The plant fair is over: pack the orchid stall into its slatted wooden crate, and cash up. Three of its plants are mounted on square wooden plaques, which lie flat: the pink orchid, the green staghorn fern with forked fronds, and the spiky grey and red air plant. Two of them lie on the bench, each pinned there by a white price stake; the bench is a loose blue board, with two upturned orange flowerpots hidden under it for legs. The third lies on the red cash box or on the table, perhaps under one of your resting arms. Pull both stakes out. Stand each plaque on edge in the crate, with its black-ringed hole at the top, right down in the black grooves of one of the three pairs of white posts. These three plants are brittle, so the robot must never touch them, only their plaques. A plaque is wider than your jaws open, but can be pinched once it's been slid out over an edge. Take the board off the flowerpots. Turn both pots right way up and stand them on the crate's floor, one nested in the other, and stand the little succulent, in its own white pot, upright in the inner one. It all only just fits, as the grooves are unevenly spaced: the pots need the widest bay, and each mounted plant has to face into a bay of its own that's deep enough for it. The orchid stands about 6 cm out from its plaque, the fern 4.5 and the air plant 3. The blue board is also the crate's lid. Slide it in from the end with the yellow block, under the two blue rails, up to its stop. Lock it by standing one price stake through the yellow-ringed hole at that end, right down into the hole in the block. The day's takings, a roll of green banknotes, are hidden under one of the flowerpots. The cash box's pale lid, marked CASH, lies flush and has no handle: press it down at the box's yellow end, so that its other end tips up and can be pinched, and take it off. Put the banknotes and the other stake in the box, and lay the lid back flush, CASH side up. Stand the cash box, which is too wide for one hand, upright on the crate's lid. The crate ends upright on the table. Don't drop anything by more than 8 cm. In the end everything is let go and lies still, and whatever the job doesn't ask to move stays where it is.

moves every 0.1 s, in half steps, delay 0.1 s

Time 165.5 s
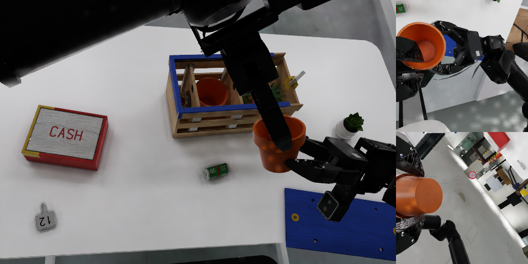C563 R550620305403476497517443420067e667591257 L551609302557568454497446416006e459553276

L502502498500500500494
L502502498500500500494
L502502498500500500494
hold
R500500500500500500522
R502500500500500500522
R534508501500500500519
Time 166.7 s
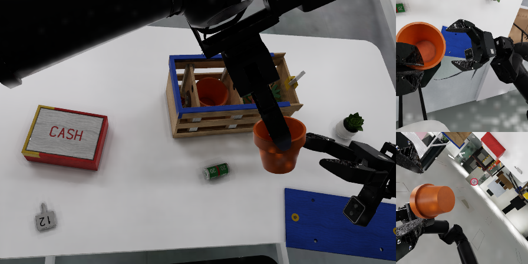C563 R569625309402481508508430429069e673584251 L551609302557569455498446416006e459553277

R556526531451524486500 L484512547513498507494
R556526531449524486500 L482514547513498507494
R558524531449524484500 L480516553515498509494
R558522533451524484500 L477518558517498511494
R557520535453524486500 L477516562517496511494
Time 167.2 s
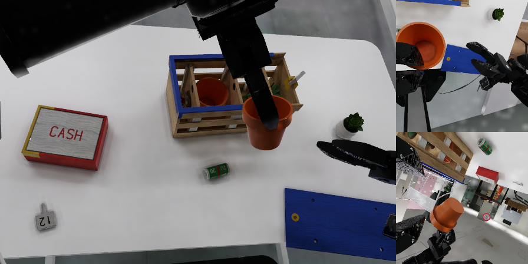C563 R583632318406505534485406471067e680572244 L547613315552578465502458409006e462550278

R555520535453524486500 L479516563517496511494
R557520535453524486500 L477516562517498511494
R557518537453526486500 L477516562519498512494
R559520537453526486500 L477516560517496511494e511506507
R559520535453524486500 L477516558517498509494e511510507
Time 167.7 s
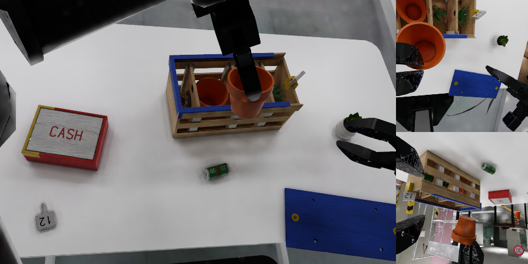C563 R596638327418535545472406521067e683564241 L542617330545587479507473404006e465549279

R561520537453524486500 L482514553515498507494
R561518539453526486500 L482514553515498509494
R559518539453526486500 L482516549513498509494
R557518537453526486500 L482516547513498509494
R555518539453526488500 L483516543511498509494
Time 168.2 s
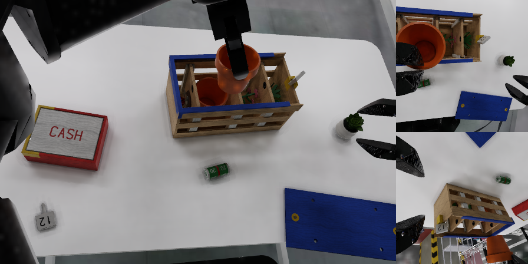C563 R611645336435566539471432567067e682564243 L538620343539592491510486401006e468550281

R553518536453524488500 L485518537509498507494
R553518538453524488500 L486520527508498505494
R551516540453524488500 L488522519506498504494
R549516538457524489500e470542552 L491524513
R545514538459524489500e463544557 L493526509
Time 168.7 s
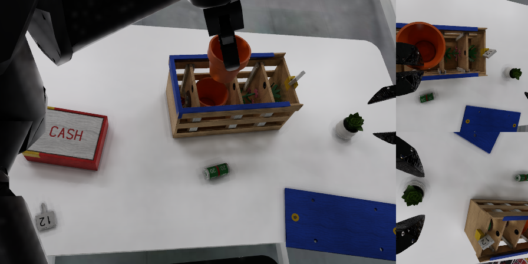C563 R625650343450584519481468593067e678568252 L536624348536593496511491401006e470551281

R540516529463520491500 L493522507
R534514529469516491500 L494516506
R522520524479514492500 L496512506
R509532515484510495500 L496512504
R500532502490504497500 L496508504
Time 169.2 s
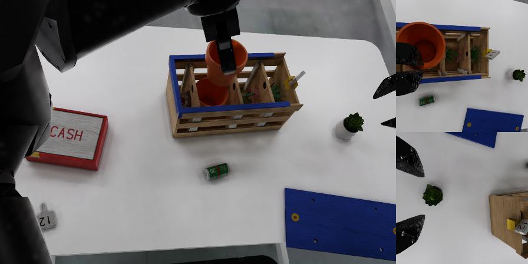C563 R633655350458591501495497600067e669576265 L536628349536593496511491401006e470553282

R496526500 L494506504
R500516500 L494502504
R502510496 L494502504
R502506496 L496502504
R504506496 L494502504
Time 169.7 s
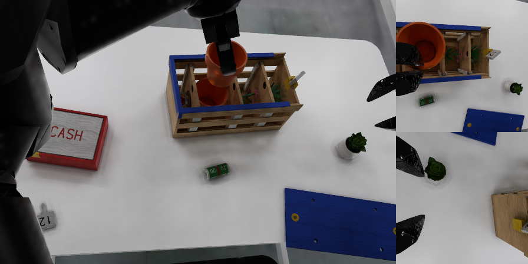C563 R631659351459591499496500600067e666578268 L536629349536593496511492401006e470554282

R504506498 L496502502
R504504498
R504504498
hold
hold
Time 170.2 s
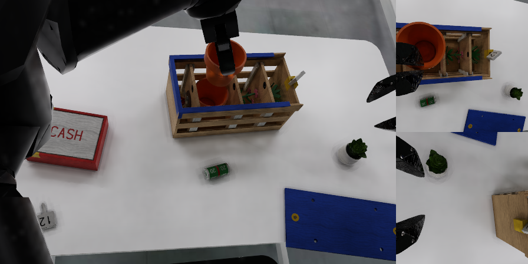C563 R632659350459591498496500600067e667577267 L535629349536593497511492401006e470555282

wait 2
R500494478 L498530502502500500494
R501488458 L498562502
R502484448 L498568496
R498484450 L498558496
R498486452 L502544498
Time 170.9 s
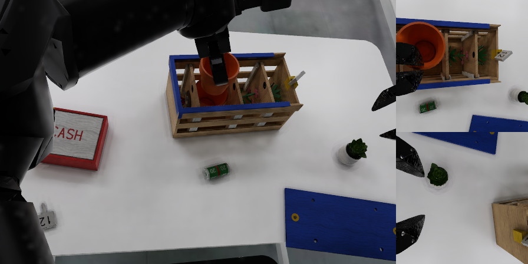C563 R632657342459591499496500600067e672575261 L535640350535593498512493401006e470559282

R498486452 L504540498
R495496463 L504534500
R492508473 L502532498
R489512481 L502532498
R491514485 L504532498
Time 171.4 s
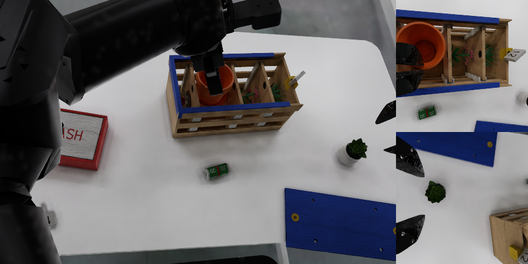C563 R631657333459591499496500600067e677571254 L534650350536593498512493401006e471565282

R491512493 L504532498
R492512495 L504530500e504526498
R494506498 L502522500e502522498
R494504498 L506512496
L506508500
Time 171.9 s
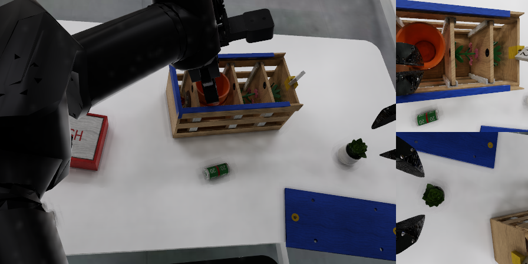C563 R631659332459591499496500600067e677571253 L534656349535594497512493401006e472569281

L506508502
L504504502
hold
hold
hold
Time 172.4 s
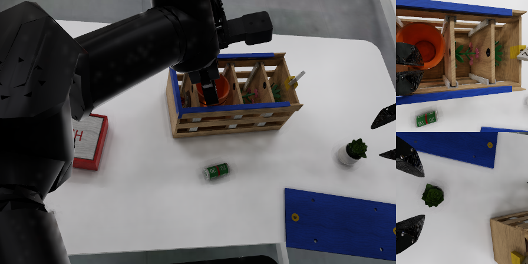C563 R630659332459591498496500600067e677571253 L534658349535593497512493401006e472570281

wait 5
R498506500 L502498500500500498514
R494514500 L500498500500500498505
R494518500 L490478499
R496518500 L482458499
R496518502 L488424503
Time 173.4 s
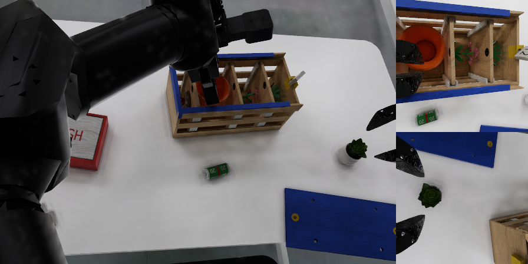C563 R629662332459591498496500600067e676573254 L534655350536593497511493401011e471569281

R494518500 L498402500
R494516500 L470416496502502500540
R498512500 L437444489502504502540
R498510500 L397492482502504506540
R498510500 L381522480504506506539
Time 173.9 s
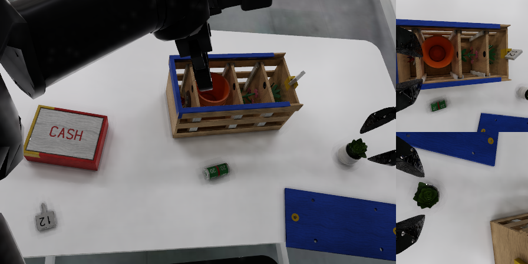C563 R627666332459591498496500600067e675574255 L524638348535594498509494401042e462560278

R498510500 L372538474499506508527e428522452
R500510500 L374538474499506508517e436524451
R500508502 L384536475502506504507
R498508502 L378536474502504506500
R498510500 L374538472499504508500
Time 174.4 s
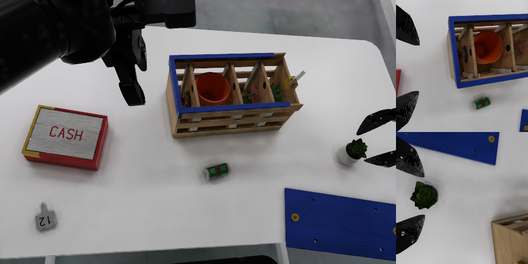C563 R626668332459591498496500600067e675575255 L493645343529596498503497400075e445562266

R498510500 L374538474500504506500
R498510500 L374538476500504506500
R498508502 L372538474499504508500
R500508500500500500464 L374538474501504508500e477526464
R502506500500500500464 L372538474502504506500e480530468
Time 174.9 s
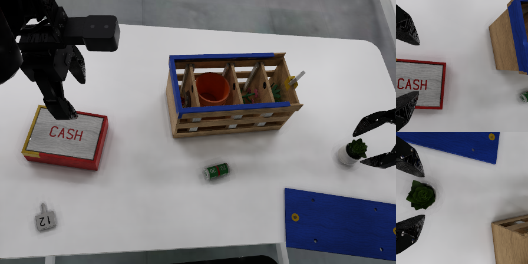C563 R625670332459591498496500600061e674576256 L458655337521598498496499400076e437565256

R502502500500500500470 L382536476500502504500
R502500500500500500482 L385532479500502506500
R502500500500500500482 L409540481
R502500500500500500482 L431552482500500504500
L469558489
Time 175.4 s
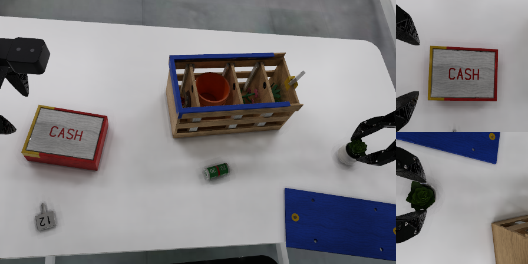C563 R625671331459591498496500600049e674577256 L433665333518598499493500400076e436571254

L493556493
L504542496
L502530496
L500516498
L500508496
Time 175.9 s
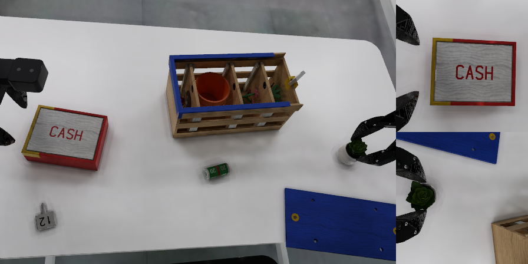C563 R625671332459591498495500600049e674576256 L433674332517598498493499400076e440576257

hold
hold
R494470500 L506518498
R488438499500502500490 L510534497500504500500
R453416506502504502490 L514538495
R427414506502506502490 L512536497
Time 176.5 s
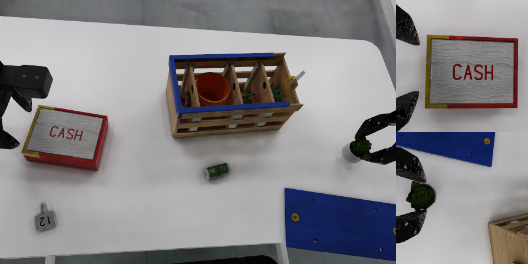C563 R624664331459591498498501600049e675574255 L434678332518598498492500400076e441578257

R406416500504506502490 L512522497
R404416502504506500490 L514508495
R400418502504504502490 L519500489500498500500
R400416502504506502490 L522500482500494500500
R399420504504508502490 L530500476500494500500
